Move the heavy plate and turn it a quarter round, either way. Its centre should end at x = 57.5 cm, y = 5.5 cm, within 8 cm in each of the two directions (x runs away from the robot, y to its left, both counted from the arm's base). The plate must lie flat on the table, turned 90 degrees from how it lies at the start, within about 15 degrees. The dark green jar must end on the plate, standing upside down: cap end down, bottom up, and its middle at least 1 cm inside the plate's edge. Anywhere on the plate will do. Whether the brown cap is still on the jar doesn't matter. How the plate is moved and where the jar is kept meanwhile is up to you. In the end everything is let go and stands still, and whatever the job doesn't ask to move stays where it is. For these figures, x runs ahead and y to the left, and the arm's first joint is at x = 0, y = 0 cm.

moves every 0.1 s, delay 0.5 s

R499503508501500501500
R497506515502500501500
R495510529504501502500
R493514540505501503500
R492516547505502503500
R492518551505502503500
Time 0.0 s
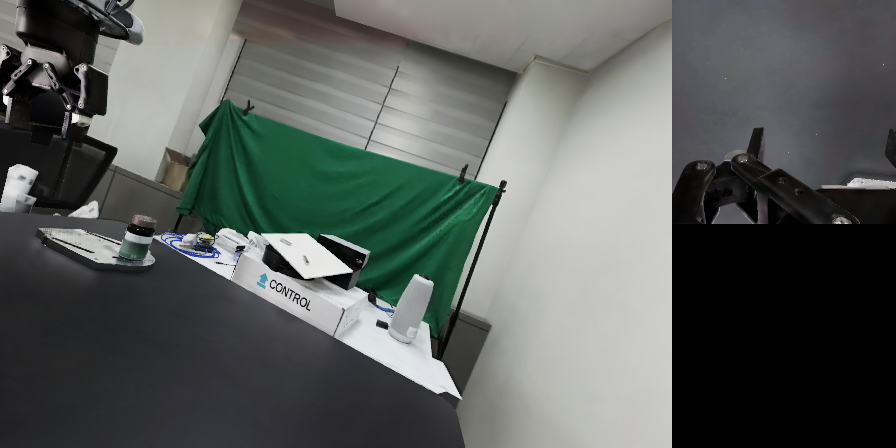C502 R398520349513599506401512512085e399410235

R491518553505502502500
R491518553505502502500
R493514542504502502500
R493513542504502502500
R494513544505502502500
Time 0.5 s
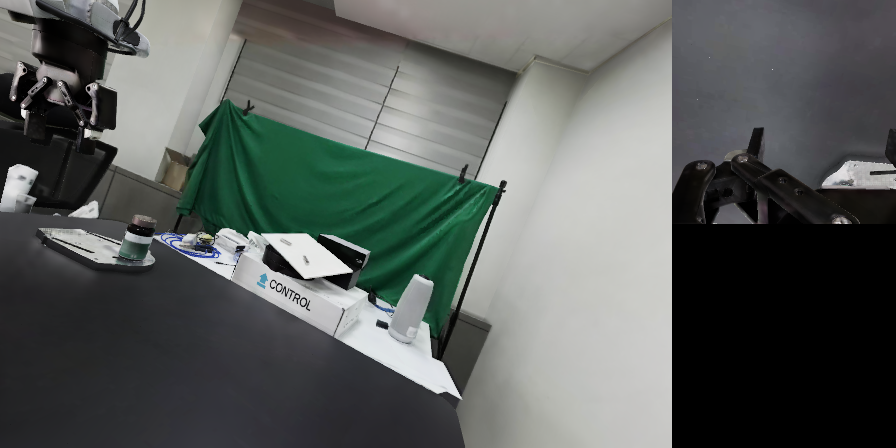C502 R396524358510599512401508512085e400408243

R493513549506502502500
R494511540505502502500
R493513541505500502500
R492514544506498501500
R491514549507497501500
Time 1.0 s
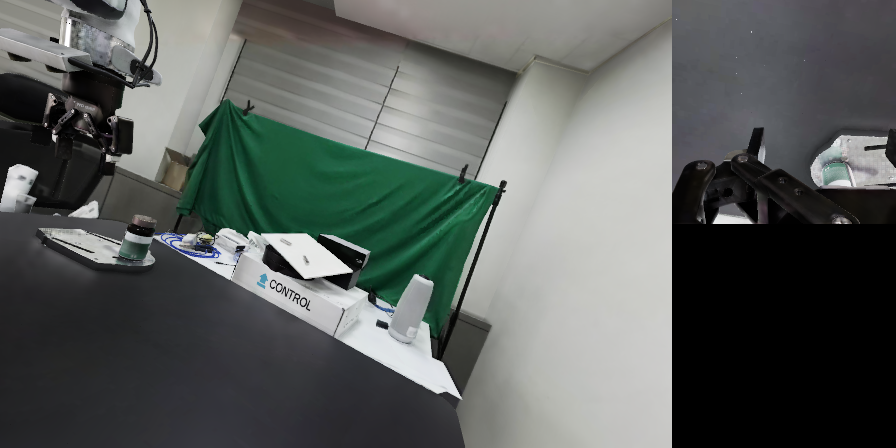C502 R393530374506598517401504514085e402408261

R493512540506498501500
R493513542506496502500
R493514544507495501500
R493514549509493500500
R495512541507495500500
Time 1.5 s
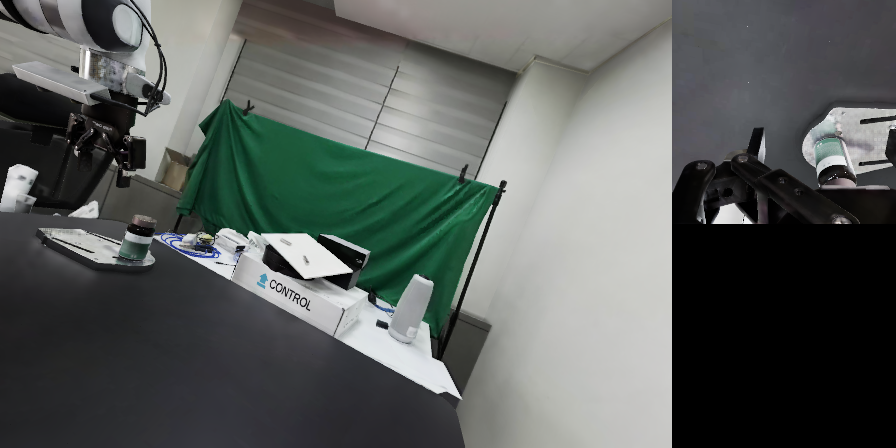C502 R391535388504597524401501513085e404410275

R494514542507494501500
R492514544508493501500
R490514549509491500500
R491512540507493500500
R491512539507493500500
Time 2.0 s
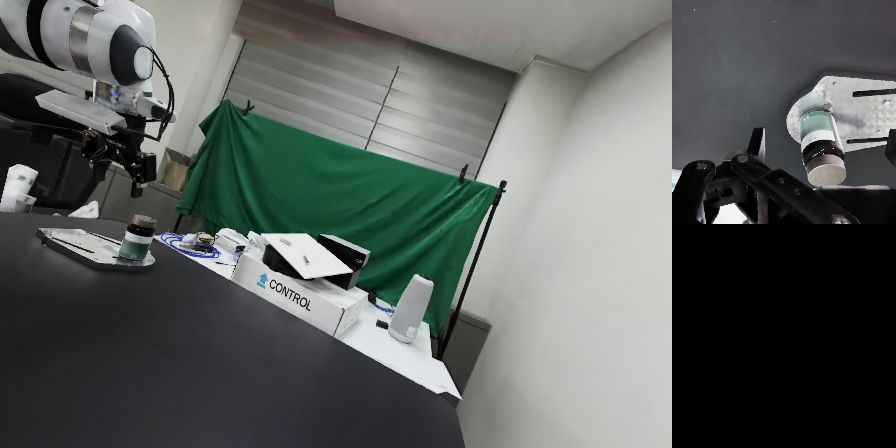C502 R388540402501595532400499506085e407414288

R492510537507493499500
R493509536507493499500
R494508532506494499500
R494507528505494499500
R496505523504495499500
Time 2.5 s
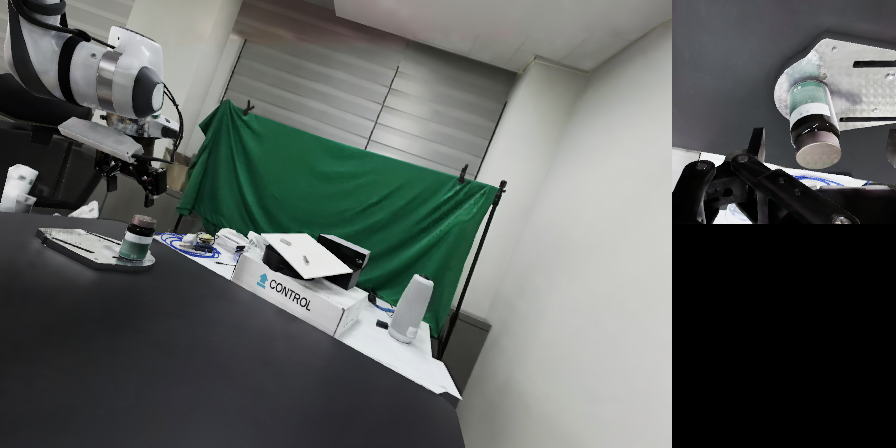C502 R386545415497592540400498497085e410421300

R496503520504496499500
R497501517504496499500
R497501516504496499500
R497501515504496498500
R498502515503496498500
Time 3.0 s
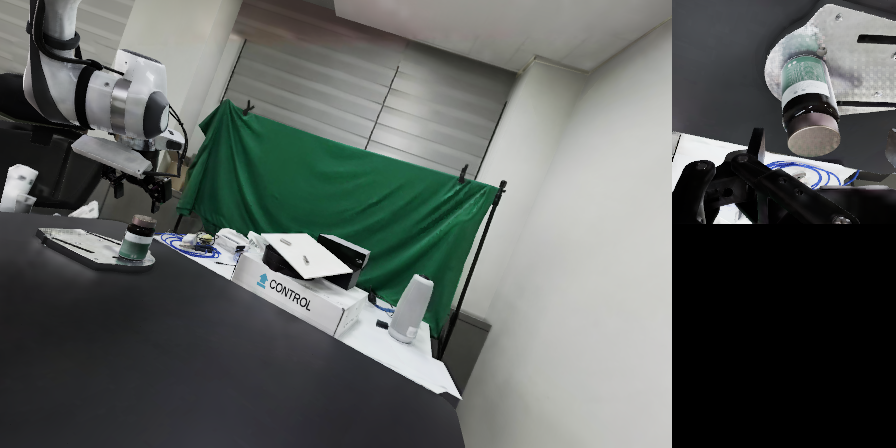C502 R384549425494589545400498491085e410427307

R498501513503497499500
R498500511503498499500
R499499508502498499500
R499499506
R499498505
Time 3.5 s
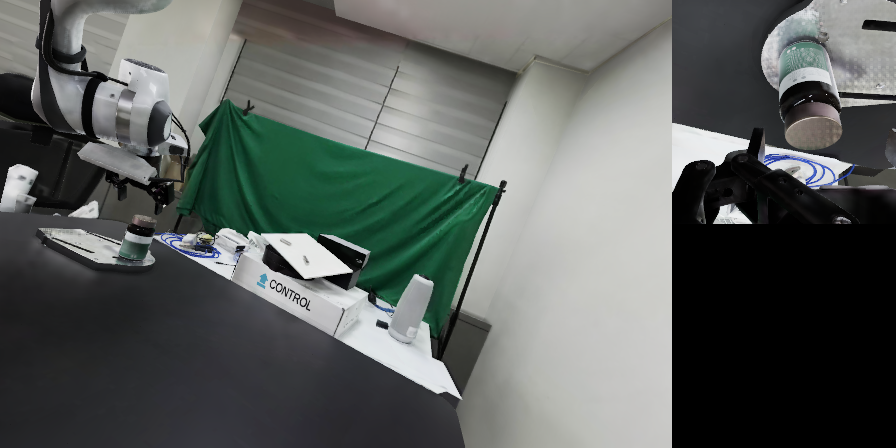C502 R383550430493588548401498488085e411430311

R499498504
R499498504
R499499503
hold
hold
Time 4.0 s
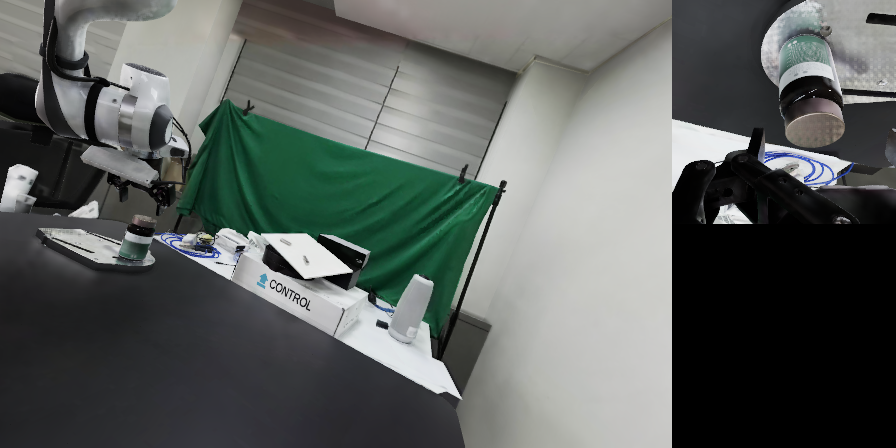C502 R383551432492587549401499487084e410431312

hold
hold
hold
hold
R500506500
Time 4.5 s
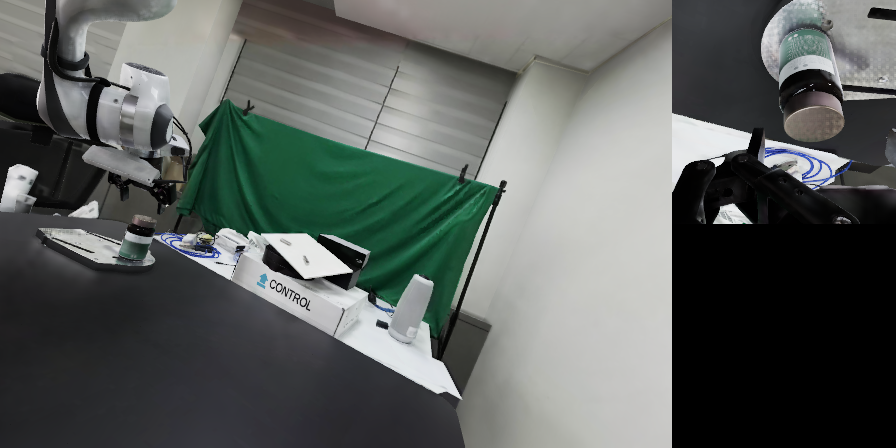C502 R383550433493587549401500485084e410432313

R500512501
R500526505
R499537510
R498541515
R496539518
R496532518
R496525517
R497518515
R498513512
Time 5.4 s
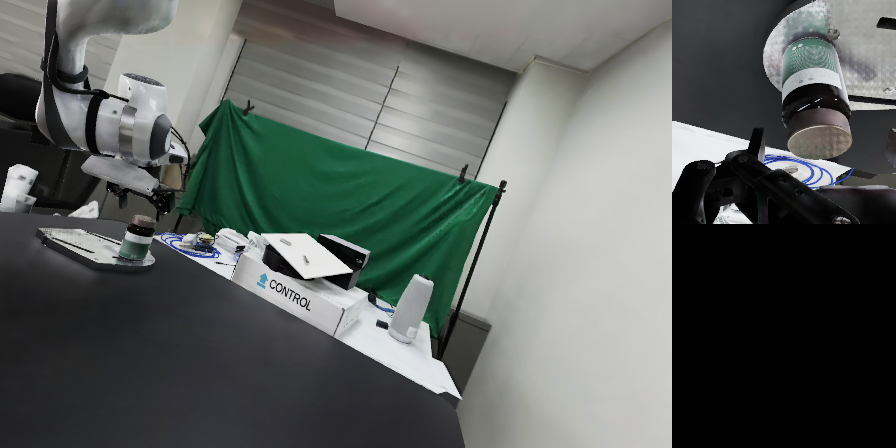C502 R383557433493587549401501484084e409435316

R499510510
R499508508
R499506506
R499507506
R499507506
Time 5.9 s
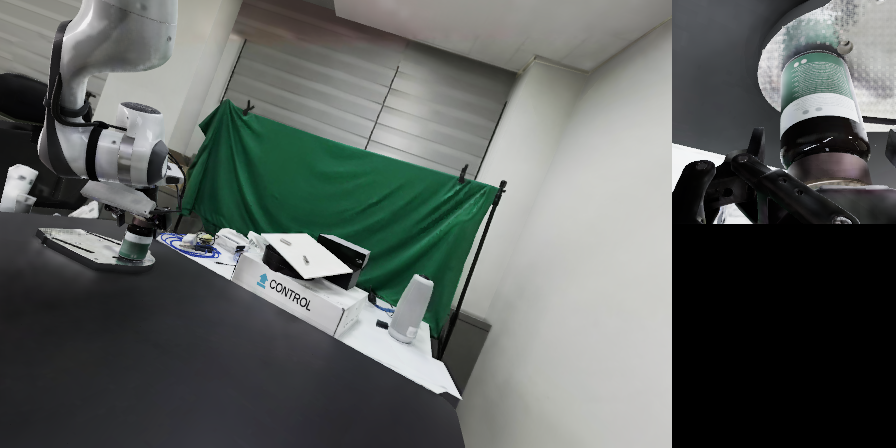C502 R382569438492587549401501483084e407445323

R499507505
R499505504
R500503503
R500502501
R500502500
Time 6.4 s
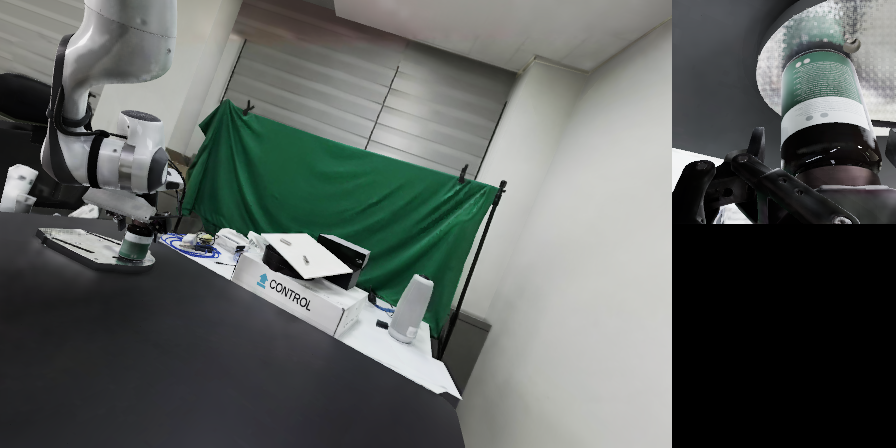C502 R382572441492587549401501483084e407448325

R500502500
R500502500
R500502500
R500502500
R500502500
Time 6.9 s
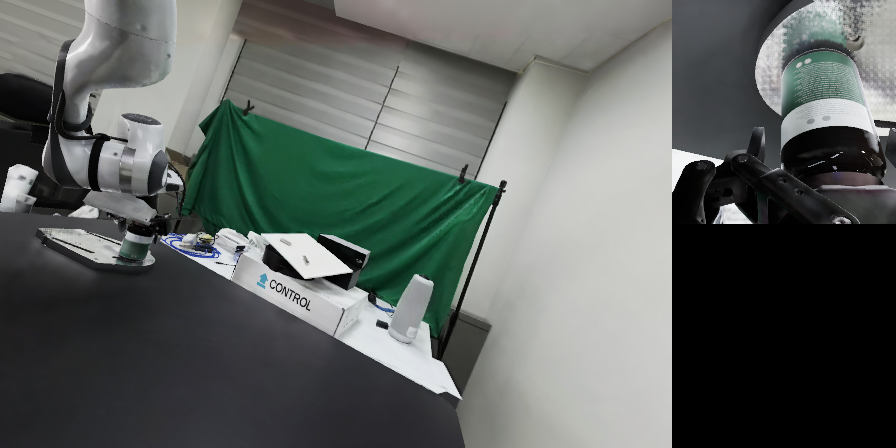C502 R382573442492587550401501483084e407450326

R500502499
R500502499
R501502499
R500502499
R500502499500500500460
R500502499500500500460
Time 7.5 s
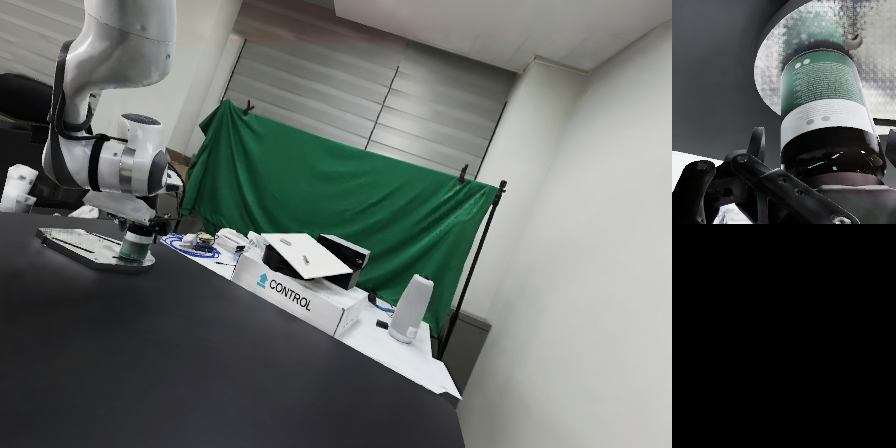C502 R382573442492586550401500485084e407450326

R500502499500500500460
R500502499500500500460
R500502499500500500460
R500502499500500500460
R500502499500500500460
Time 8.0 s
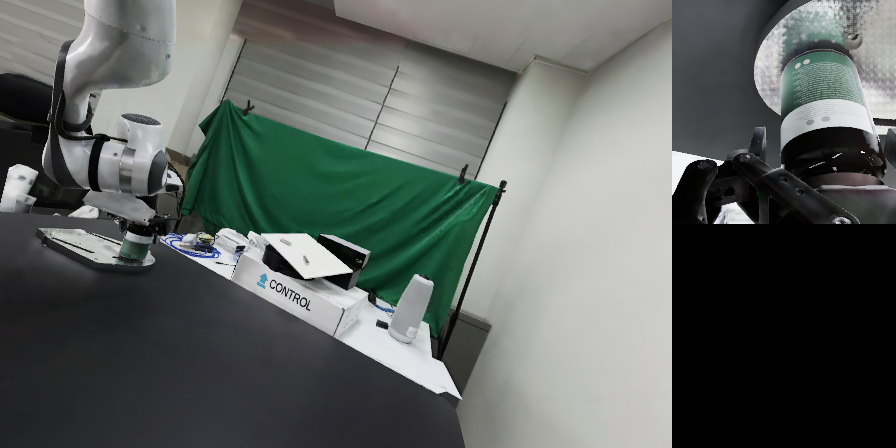C502 R382573442493586550401500485075e407450326

R500502499
R500502499
R500502499
R500502499
R500498499
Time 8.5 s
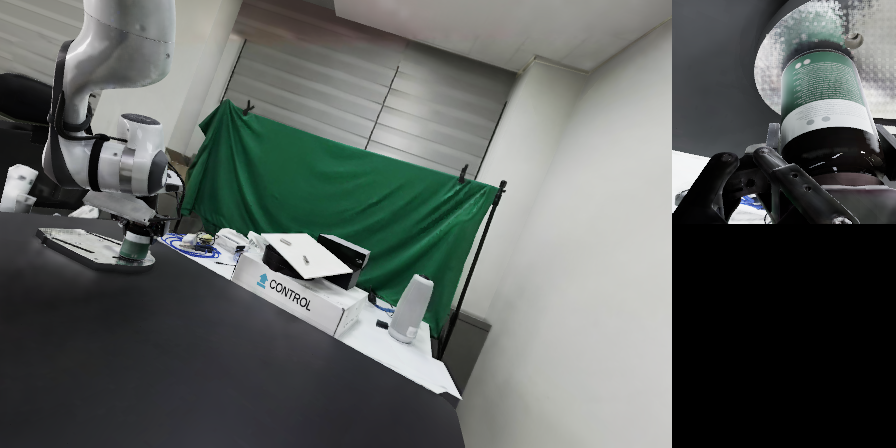C502 R382573442493586550401500486064e406450326

R500495499
R491489500499501500490
R483483501
R468483502499503500490
R457482504498505500490
R452482506499506500490
R450482509499506500490
R451482512500506500490
R453484513500506500490
R468485513500505501490
R468486513500505501490
R466486514500505501490
